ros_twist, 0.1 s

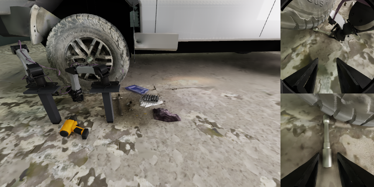R 328 149 16, 74 14 -66, 19 -98 1, 42. L 250 319 137, 40 -62 -67, -84 -55 1, 45. Camera -878 -454 789, 86 -4 -51, -4 -100 0

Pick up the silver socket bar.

right_twist: {linear: {x: 0.000, y: 0.000, z: -0.020}, angular: {x: 0.00, y: 0.00, z: 0.00}}
right_gripper: {position: 0.042}
left_twist: {linear: {x: 0.000, y: 0.000, z: 0.000}, angular: {x: 0.00, y: 0.00, z: 0.00}}
left_gripper: {position: 0.045}
